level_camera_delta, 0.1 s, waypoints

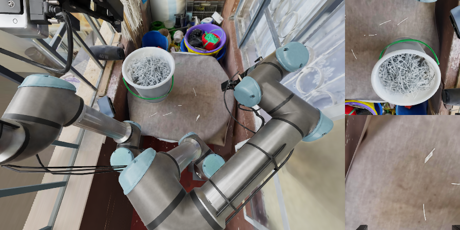R 276 561 363, -10 95 30, -99 -9 -7, 88. L -168 192 292, 1 88 47, -100 -2 6, 88. Camera 907, -3 93 38, 100 3 0

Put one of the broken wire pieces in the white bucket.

R482524532497498500500
